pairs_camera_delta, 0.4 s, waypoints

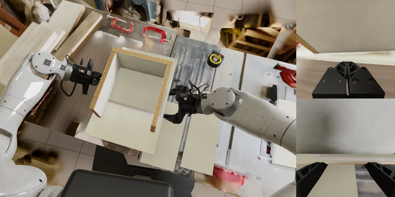R 77 27 809, -74 3 67, 26 -91 33, 89. L -177 -70 842, 78 20 59, -15 98 -13, 0. Camera 801, 0 -34 -94

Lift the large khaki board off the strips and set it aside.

R: position x=-39 y=-14 z=-8 rotation rx=+1.3 ry=-1.8 rz=-0.1 grip=-1 | L: position x=-21 y=-9 z=-5 rotation rx=+0.4 ry=+0.5 rz=-0.2
